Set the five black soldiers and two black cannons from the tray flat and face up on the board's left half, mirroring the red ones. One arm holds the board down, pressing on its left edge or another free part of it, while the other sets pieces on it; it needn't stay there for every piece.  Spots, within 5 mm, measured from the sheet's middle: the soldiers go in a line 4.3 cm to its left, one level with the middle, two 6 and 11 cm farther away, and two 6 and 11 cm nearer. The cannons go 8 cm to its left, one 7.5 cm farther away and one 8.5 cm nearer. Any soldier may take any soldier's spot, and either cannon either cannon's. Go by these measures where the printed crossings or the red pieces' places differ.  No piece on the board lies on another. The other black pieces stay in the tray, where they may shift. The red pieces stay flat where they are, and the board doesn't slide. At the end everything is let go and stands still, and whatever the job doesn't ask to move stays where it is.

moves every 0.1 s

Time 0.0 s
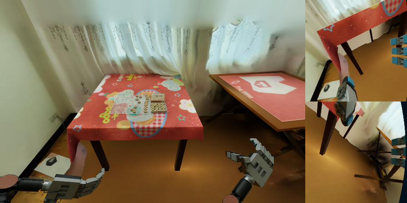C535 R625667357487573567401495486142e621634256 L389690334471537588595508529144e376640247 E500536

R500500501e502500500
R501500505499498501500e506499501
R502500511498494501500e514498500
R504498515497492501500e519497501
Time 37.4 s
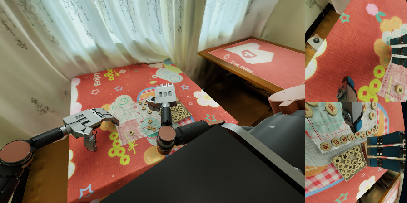C546 R515641377517598508440517422031e571628327 L429648325481597484509517598145e382615228 E468546

R577517515495526493500e516513486
R559515506496520494500e512510489
R535510502497512496500e507506493
R512504500499504499500e503502498
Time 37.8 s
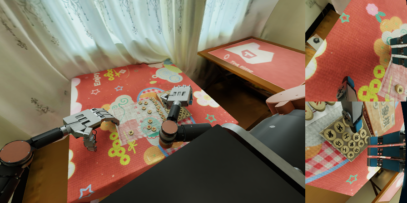C546 R536646380525597498423519439031e576632322 L429648325481597484509517598145e382615228 E468546

hold
hold
hold
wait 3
R504501499498503498484
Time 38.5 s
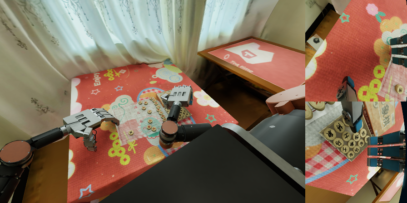C546 R537646380526597497423519440023e576631322 L429648325481597484509517598145e382615228 E468546

R508503498497507497484
R507503498498508497500
R507503498498508497500
R508503498497508497500
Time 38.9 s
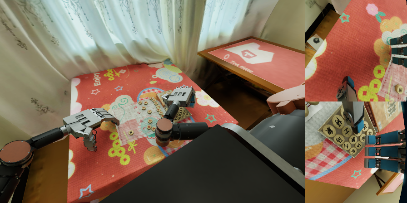C546 R540648379530595490417521449015e571630322 L429648325481597484509517598145e382615228 E468546

R508503498497507497500
R508503498498507497500
R508503498498508496500
R504505499498504498500
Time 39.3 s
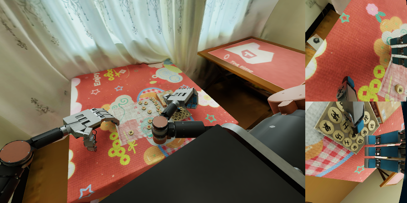C546 R544649378533593483413523457015e568629322 L429648325481597484509517598145e382615228 E468546

R500507500
R500505500
R500502500
R503501502
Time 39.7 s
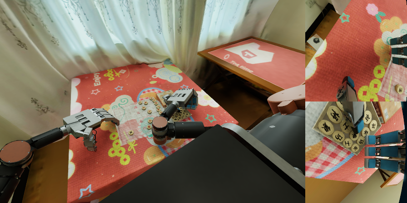C546 R544651378533593482413523457015e568629322 L429648325481597484509517598145e382615228 E468546

R506501504
R506500505
R506500505
R501500500
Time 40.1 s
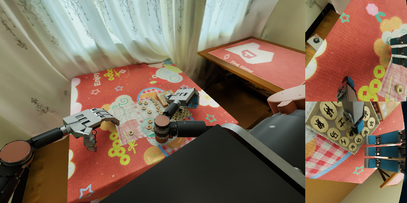C546 R546651380533593482413523457014e570629323 L429648325481597484509517598145e382615228 E468546

R495500496
R492500496
R492500496
R493500495
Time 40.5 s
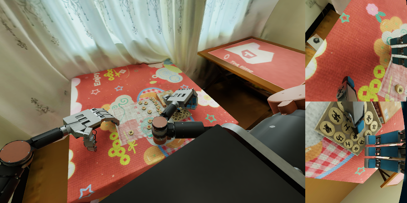C546 R544651378533593482413523457014e568629322 L429648325481597484509517598145e382615228 E468546

R493500495
R496500497
R499499499
R500496500
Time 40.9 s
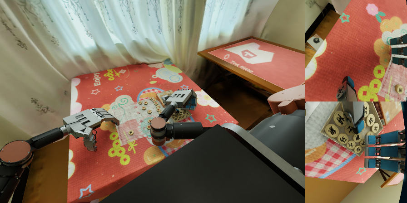C546 R542651377533593482413523457014e566629321 L429648325481597484509517598145e382615228 E468546

R500494501
R497496501502501502509
R494499500503501504509
R494500500502501504500
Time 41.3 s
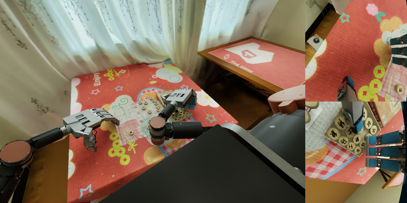C546 R540649377529594484411521459021e565628321 L429648325481597484509517598145e382615228 E468546

R497501500502501503500
R497500500502500503500
R496500500501500503500
R496501500501500503500
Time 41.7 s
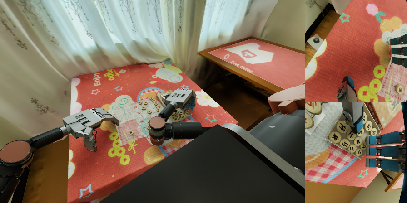C546 R539649377525596487410517460021e565628321 L429648325481597484509517598145e382615228 E468546

R497501500502501502500
R497500500502501502500
R498500500
R498500500501500501500
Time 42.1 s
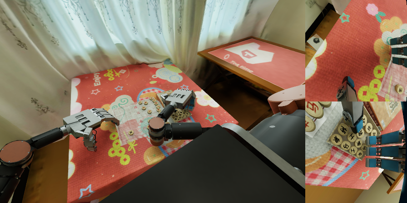C546 R538650377522597488409516461021e564628320 L429648325481597484509517598145e382615228 E468546

R498500500
R498500500501500502500
R498500500
R498500500501500502500
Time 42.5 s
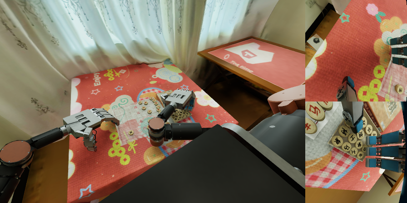C546 R536649377519598490409514461021e564628320 L429648325481597484509517598145e382615228 E468546

R497500500
R498501500501501501500
R498500500501501502500
hold
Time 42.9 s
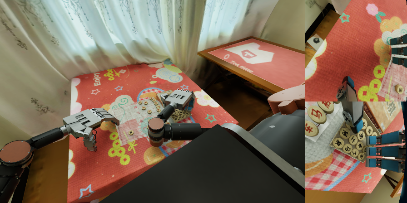C546 R536650377517598491408512462021e563628319 L429648325481597484509517598145e382615228 E468546

R500498500
R500497500
R500498501
hold
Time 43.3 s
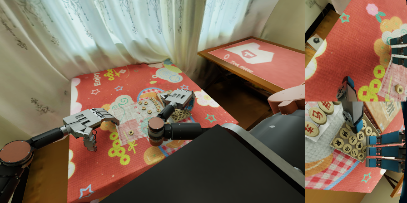C546 R536649377517598491408512462021e564628320 L429648325481597484509517598145e382615228 E468546

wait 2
R504500500498496495493
R508500500495491490493
R508500501495490489500
R509500501495491488500
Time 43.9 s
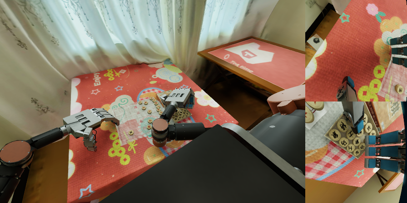C546 R539649378533594487417522449015e568629321 L429648325481597484509517598145e382615228 E468546

R509499501494491489500
R509499501495491489500
R505504500498495494500
R501508500
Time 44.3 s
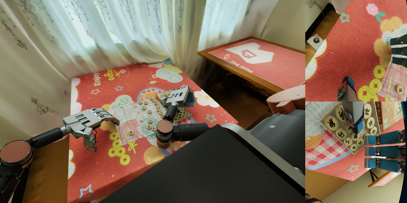C546 R541649378545588486425529440015e573630323 L429648325481597484509517598145e382615228 E468546

R500505500
hold
R501501504
R503501507
